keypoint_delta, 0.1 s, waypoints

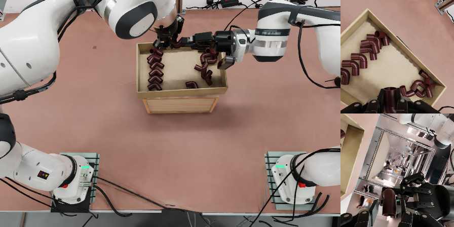R 37 628 485, -100 -3 -2, 3 -94 -34, 40. L -7 634 486, 15 97 20, 67 -25 70, 23. Camera 1047, -2 95 32, 100 2 0

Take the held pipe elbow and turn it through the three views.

R500498499501505503501497499 L500500499483506485514494517
